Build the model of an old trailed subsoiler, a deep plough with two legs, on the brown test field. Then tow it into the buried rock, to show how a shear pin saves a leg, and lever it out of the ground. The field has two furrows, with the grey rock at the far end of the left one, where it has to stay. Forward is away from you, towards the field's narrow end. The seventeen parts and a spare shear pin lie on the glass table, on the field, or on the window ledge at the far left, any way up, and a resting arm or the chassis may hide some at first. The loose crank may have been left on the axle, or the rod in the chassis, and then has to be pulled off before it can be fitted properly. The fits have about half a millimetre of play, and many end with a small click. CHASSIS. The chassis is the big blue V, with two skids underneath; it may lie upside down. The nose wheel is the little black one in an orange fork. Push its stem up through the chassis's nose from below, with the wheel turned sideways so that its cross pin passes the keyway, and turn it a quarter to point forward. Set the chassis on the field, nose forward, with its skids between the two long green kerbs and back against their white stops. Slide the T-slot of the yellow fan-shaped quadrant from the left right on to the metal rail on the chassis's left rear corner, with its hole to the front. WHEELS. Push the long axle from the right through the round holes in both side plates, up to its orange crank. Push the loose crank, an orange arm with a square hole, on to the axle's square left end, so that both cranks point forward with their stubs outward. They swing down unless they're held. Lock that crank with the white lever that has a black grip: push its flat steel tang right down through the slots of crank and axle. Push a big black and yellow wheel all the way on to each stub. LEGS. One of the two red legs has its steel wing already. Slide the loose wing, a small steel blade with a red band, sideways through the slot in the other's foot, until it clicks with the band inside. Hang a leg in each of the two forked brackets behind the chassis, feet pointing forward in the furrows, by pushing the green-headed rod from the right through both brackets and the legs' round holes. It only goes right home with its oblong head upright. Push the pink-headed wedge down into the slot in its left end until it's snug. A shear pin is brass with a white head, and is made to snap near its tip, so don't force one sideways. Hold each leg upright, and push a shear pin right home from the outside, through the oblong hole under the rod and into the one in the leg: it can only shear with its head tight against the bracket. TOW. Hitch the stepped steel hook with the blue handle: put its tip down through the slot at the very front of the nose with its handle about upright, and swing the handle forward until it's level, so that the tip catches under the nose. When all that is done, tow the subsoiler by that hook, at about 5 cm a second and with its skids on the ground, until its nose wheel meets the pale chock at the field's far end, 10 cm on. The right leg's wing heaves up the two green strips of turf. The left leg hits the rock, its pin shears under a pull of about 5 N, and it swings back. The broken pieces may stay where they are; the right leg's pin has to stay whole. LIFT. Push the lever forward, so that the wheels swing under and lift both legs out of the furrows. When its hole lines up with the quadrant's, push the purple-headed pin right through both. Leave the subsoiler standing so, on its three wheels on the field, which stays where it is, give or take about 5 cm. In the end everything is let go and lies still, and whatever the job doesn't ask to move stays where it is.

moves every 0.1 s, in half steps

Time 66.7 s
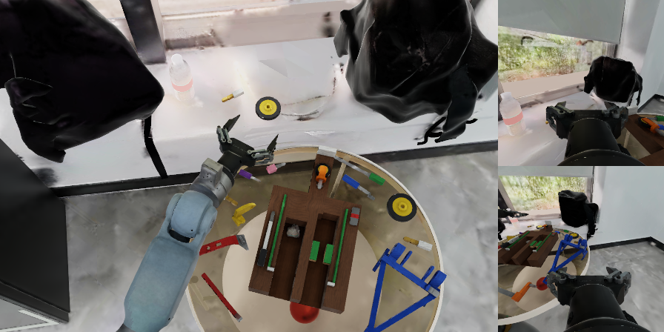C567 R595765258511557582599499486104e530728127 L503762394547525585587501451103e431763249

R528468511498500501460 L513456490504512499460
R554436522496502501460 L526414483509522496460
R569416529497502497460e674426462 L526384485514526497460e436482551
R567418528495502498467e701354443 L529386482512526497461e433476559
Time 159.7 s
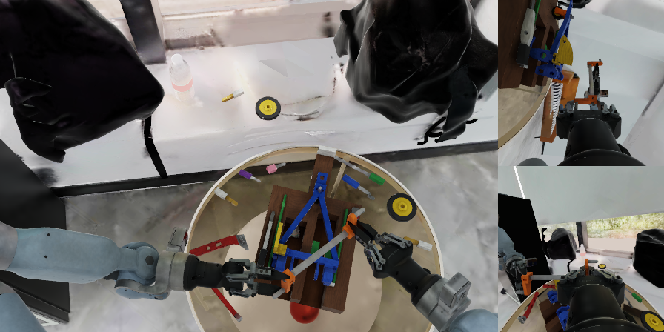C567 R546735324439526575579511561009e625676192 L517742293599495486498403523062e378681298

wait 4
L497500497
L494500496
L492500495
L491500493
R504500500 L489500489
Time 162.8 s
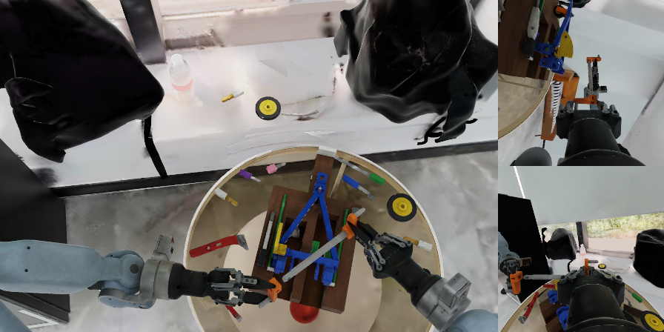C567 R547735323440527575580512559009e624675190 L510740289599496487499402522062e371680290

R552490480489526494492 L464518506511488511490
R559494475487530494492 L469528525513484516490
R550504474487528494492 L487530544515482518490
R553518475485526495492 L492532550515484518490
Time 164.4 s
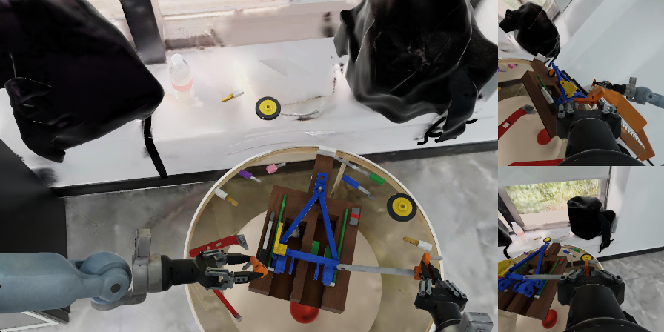C567 R587754307502559580600506493009e621675171 L503754305597522512524434429062e363678278

R535548484490518497492 L498504505566512509490
R535552484490518497492 L500500504561512508490
R513556489490516495492 L500502504573516510490
R493562494490518495492 L500500504592520511490
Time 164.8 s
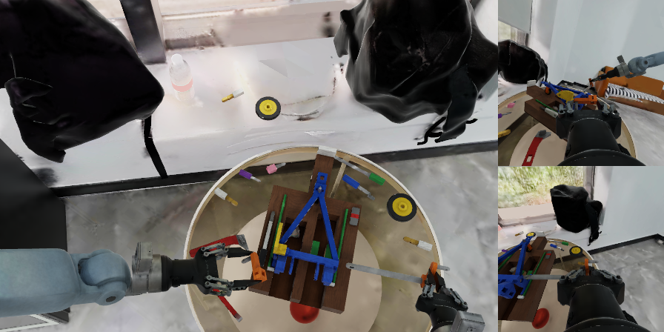C567 R593765305515564575598502479009e623676178 L503753305597523512516484403062e363678278

R486540497493508498492 L498500507597520512490
R492514497 L500500504595520512490
L500498504595520512490
L500498504597520512490
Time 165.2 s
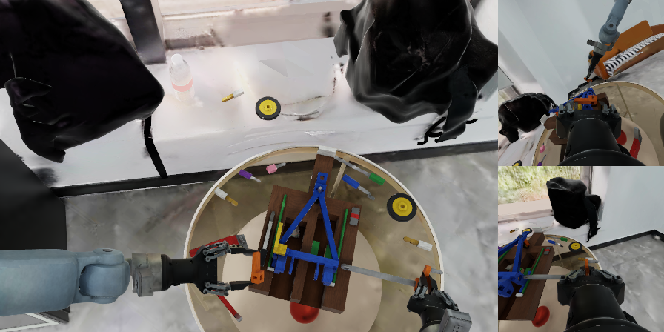C567 R591768304517566573597501477009e624677183 L503753305597522513498556417062e363678278

L496512523560506515490
L491528544520492518490
L491530549512488519490
L494528550514486520490e500508500
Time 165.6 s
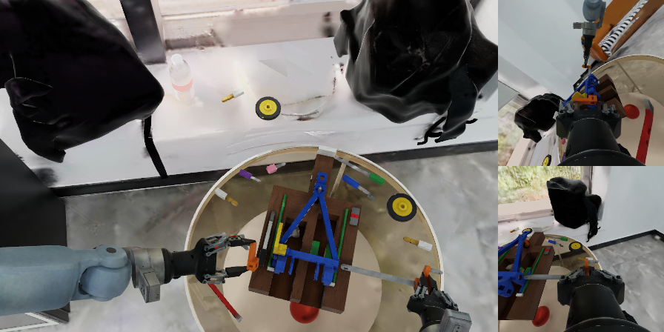C567 R591768304517566573597501477009e624677183 L500759314592533523492572431062e363678278

L501514523509494512490e500508500
L500512517506496509490
L496522527507494512490
L498518527509494512490
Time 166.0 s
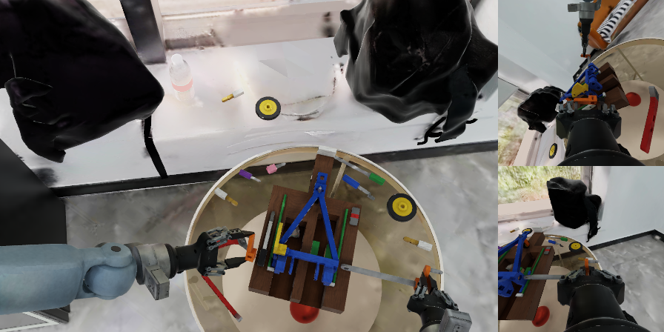C567 R591768304517566573597501477009e624677183 L499763319587539530489574434062e363679279

L500508515505496507490
L502506510504498505490
L501508514505498507490
L501506514505498507490
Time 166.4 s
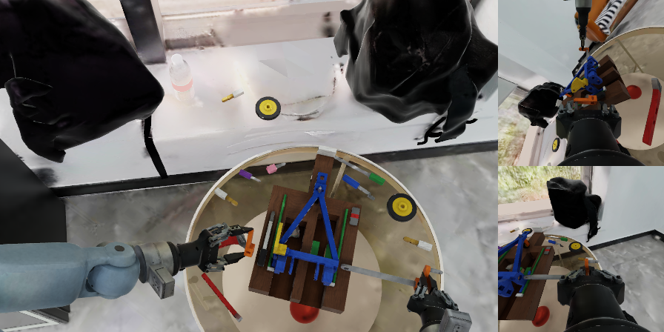C567 R591768304517566573597501477009e624677183 L499766322584543533486576436062e364680280

L501504513504498505490
L502504510503498503490
L502506510504498505490
L502506510504498505490
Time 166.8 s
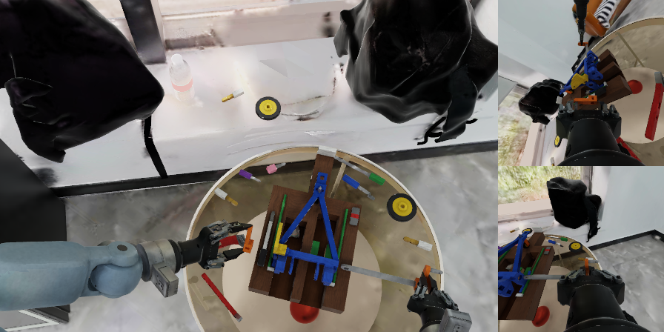C567 R591768304517566573597501477009e624677183 L498767324582545536485577438062e365680281

L503504507501498504490
L504500505
L504498500
hold
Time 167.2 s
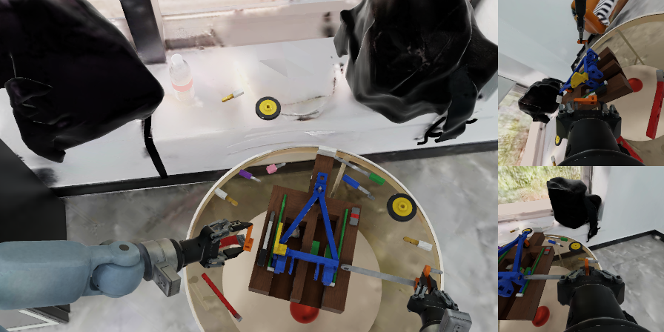C567 R591768304517566573597501477009e624677183 L498768325581546537484577438062e365680282

hold
R499500498
R499500496502500499492
hold
R496504495
R493504498
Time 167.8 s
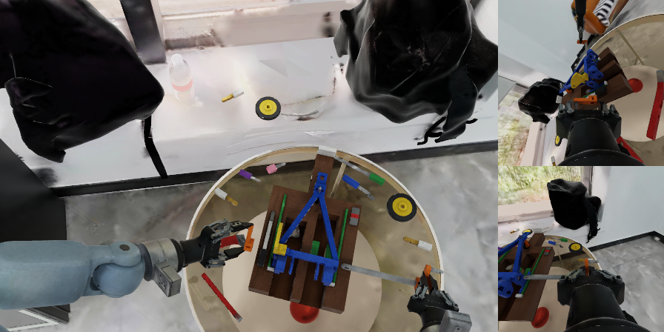C567 R591768304517565574597500477009e624677183 L499768325581546537484577438062e365680282

R489504500
R485504500
R487504499
R487504499
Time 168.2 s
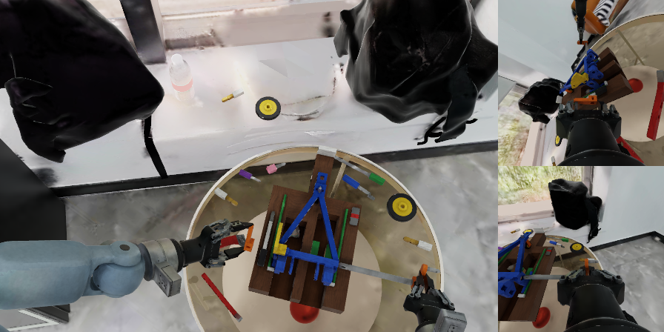C567 R589768305517565574597500477009e624677185 L499768325581546537484577438062e365680282

R489502498
R487502499
R487502501
R487502501
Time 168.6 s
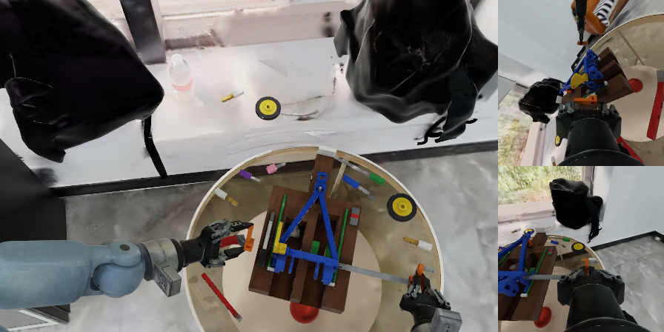C567 R587768305517565574597500477009e624677187 L499767325581546537484577438062e365680282

R487502501
R486502501
R484502502
R486502501
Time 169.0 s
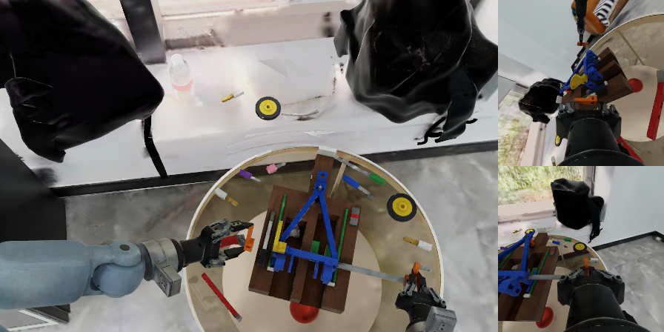C567 R585768305517565574597500477009e624677190 L499767325581546537484577438062e365680282

R485502500
R485502500e502494521
R483502500e501494523
R486500501
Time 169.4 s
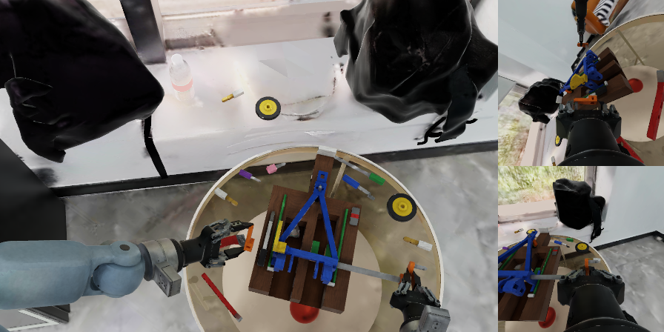C567 R583768306517565574597500477009e625677193 L499767325581546537484577438062e365680282

R486502501
R486502501
R485502500
R485502500
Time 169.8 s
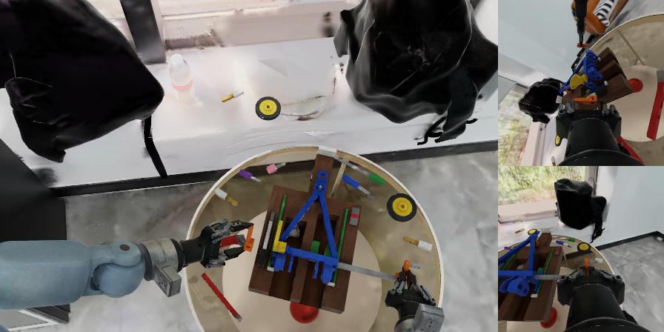C567 R580768307517565574597500477009e625677196 L499767325581546537484577438062e365680282

R485502500
R486502501
R486502501
R485502500
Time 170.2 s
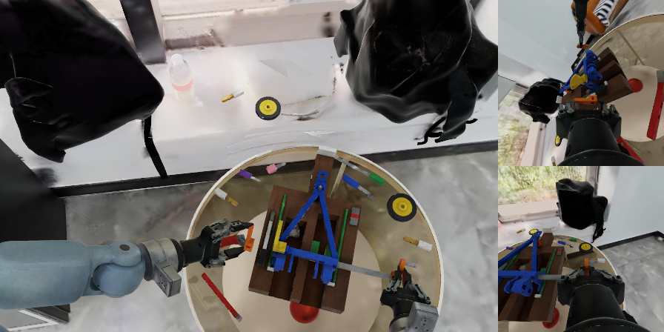C567 R578768307517565574597500477009e625678199 L499767325581546537484577438062e365680282

R485502500
R485502500
R485502500
R485502500
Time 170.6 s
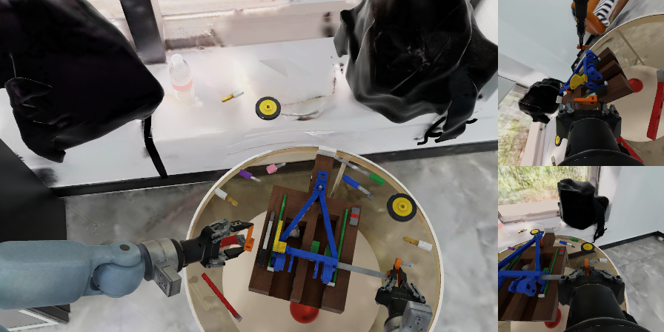C567 R576768308517565574597500477009e625678202 L499767325581546537484577438062e365680282

R484502502e499496524
R484502502e498494527
R486502501
R487502499
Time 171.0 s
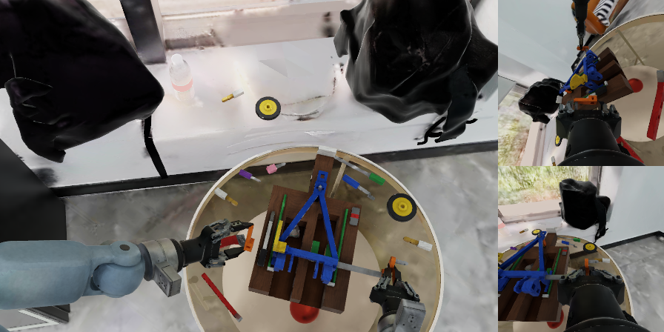C567 R573768308517565574597500477009e624677207 L499767325581546537484577438062e365680282

R487502499
R485502500
R485502500
R485502500
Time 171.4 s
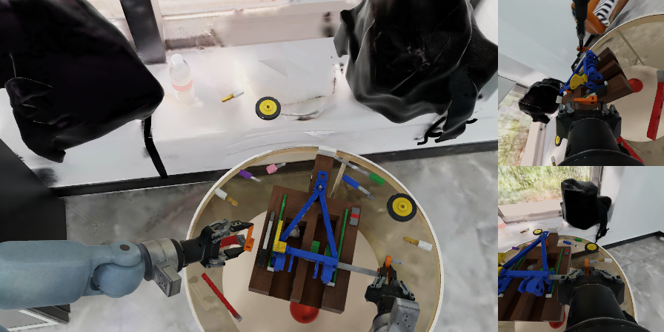C567 R571768309517565574597500477009e624678209 L499767325581546537484577438062e365680282

R486502501
R486502501
R485502500
R485502500
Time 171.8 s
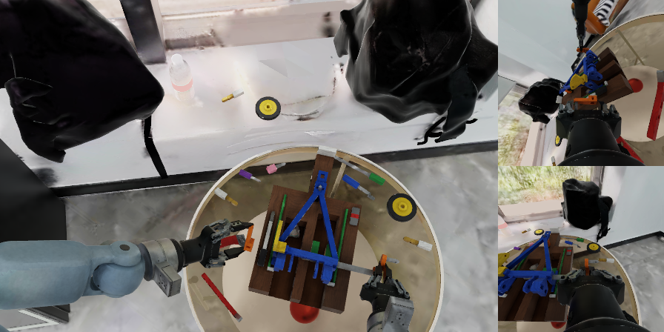C567 R568768309517565574597500477009e623678213 L499767325581546537484577438062e365680282

R485502500
R486502501e495494526
R486502501e495494526
R487502501
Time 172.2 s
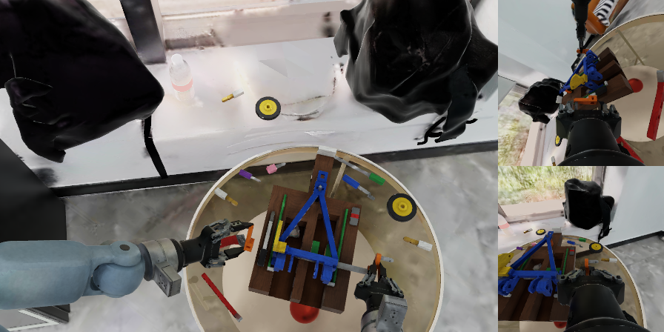C567 R565768310517565574597501477009e623678217 L499767325581546537484577438062e365680282

R487502501
R485502500
R487502499
R487502501
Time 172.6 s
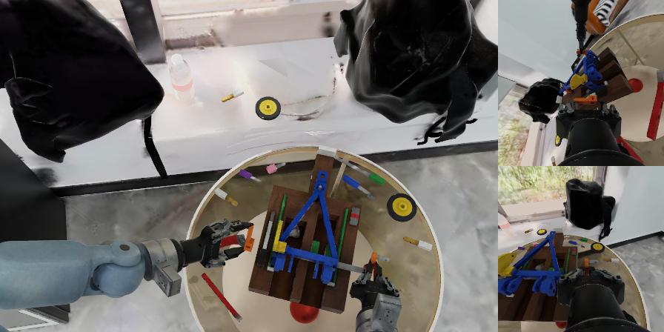C567 R563768311517565574597500477009e622679220 L499767325581546537484577438062e365680282

R486502501
R486502501
R485502500
R487502499e493494526
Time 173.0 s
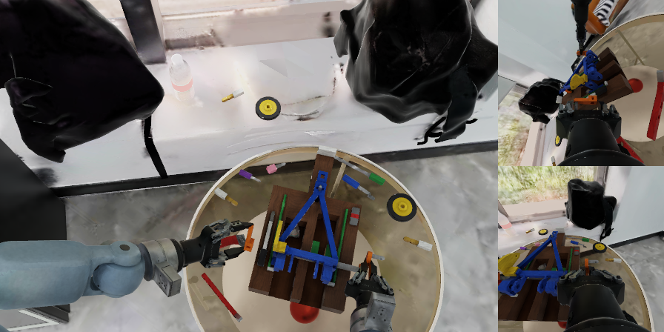C567 R561768311517565574597501477009e621679223 L499767325581546537484577438062e365680282

R487502501e491492527
R488502503
R487502501
R491502499
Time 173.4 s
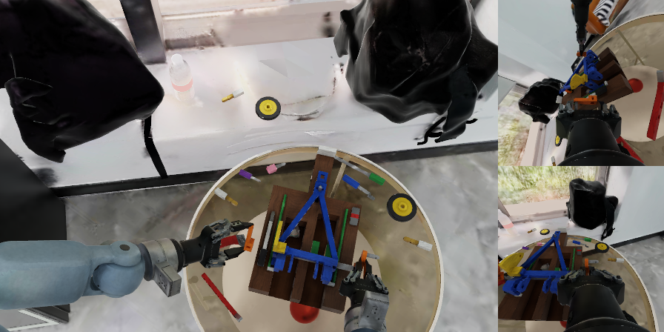C567 R558768312517565574597500477009e620678227 L499767325581546537484577438062e365680282

R497502499
hold
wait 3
R499502498498502501492
R499502498496504501492
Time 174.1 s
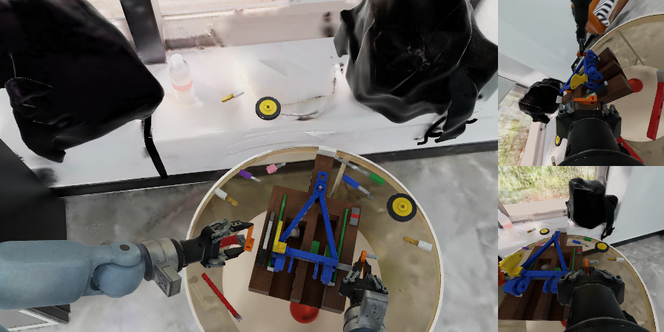C567 R558768311517566573597501476009e619678228 L499767325581546537484577438062e365680282

R494500500
R490500502
R490500502
R490500502
